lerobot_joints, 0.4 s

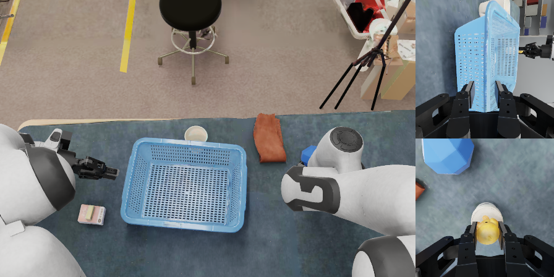R joints -4 0 2 -158 0 158 -2, 393 -261 89, 0 0 -100, -69 -72 0, 27. L joints 21 30 13 -120 -50 91 24, 428 320 116, -8 -91 -42, -3 -42 91, 29. Camera 42 30 1137, 44 1 -90, 0 -100 -1
{"right_j1.pos": -3.9, "right_j2.pos": 0.3, "right_j3.pos": 2.2, "right_j4.pos": -157.6, "right_j5.pos": -0.2, "right_j6.pos": 157.8, "right_j7.pos": -2.4, "right_grip.pos": 32, "left_j1.pos": 20.6, "left_j2.pos": 30.0, "left_j3.pos": 13.0, "left_j4.pos": -119.9, "left_j5.pos": -50.1, "left_j6.pos": 90.6, "left_j7.pos": 24.5, "left_grip.pos": 34}

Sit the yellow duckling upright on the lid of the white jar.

{"right_j1.pos": -4.0, "right_j2.pos": 2.7, "right_j3.pos": 2.0, "right_j4.pos": -157.3, "right_j5.pos": -0.7, "right_j6.pos": 160.0, "right_j7.pos": -2.1, "right_grip.pos": 0, "left_j1.pos": 20.6, "left_j2.pos": 30.0, "left_j3.pos": 13.0, "left_j4.pos": -119.9, "left_j5.pos": -50.0, "left_j6.pos": 90.6, "left_j7.pos": 24.5, "left_grip.pos": 34}
